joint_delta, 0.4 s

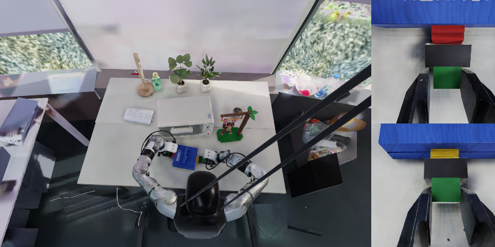R joints -72 -58 82 -3 54 17 29, 275 -35 18, 9 69 -72, 99 -14 -1, 24. L joints -76 62 -78 28 -19 1 -71, 307 183 21, -4 -25 -97, -99 15 0, 24. Camera -84 47 1137, 47 3 -88, 5 -100 -1

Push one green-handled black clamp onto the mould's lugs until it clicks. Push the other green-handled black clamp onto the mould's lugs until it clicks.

R491528498506508521484476 L494498499457496543512476
